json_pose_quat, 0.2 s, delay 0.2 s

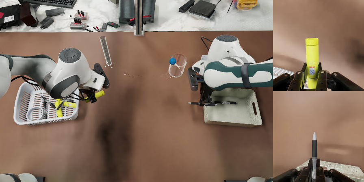R 391 -302 119, -27 0 -96, 96 -5 -27, 9. L 417 241 121, 5 2 -100, -87 -50 -6, 24. Camera 8 -1 937, 48 2 -88, 2 -100 -2
{"right": {"position": [0.391, -0.302, 0.119], "rotation": [0.097, -0.718, -0.682, 0.099], "gripper": 0.009}, "left": {"position": [0.417, 0.241, 0.121], "rotation": [0.023, -0.865, 0.502, -0.016], "gripper": 0.024}}

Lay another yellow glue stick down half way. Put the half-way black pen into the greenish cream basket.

{"right": {"position": [0.386, -0.404, 0.120], "rotation": [0.137, -0.717, -0.670, 0.131], "gripper": 0.000}, "left": {"position": [0.407, 0.128, 0.117], "rotation": [0.007, -0.780, 0.626, -0.005], "gripper": 0.000}}
